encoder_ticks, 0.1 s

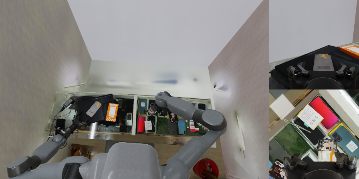R joints 43 47 -103 98 8 -1 -57, 448 -211 107, 0 0 -100, 65 76 0, 88. L joints 83 -17 3 -82 -61 -44 16, 396 390 76, 85 -48 -22, -50 -87 -1, 85. Camera 74 -36 1360, 42 1 -91, 6 -100 1
2535,2578,876,3161,2134,2040,1394,88,2990,1858,2079,1118,1358,1548,2233,85

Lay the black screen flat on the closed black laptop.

2535,2578,876,3161,2134,2040,1394,89,3210,1919,1896,1051,1324,1519,2235,89
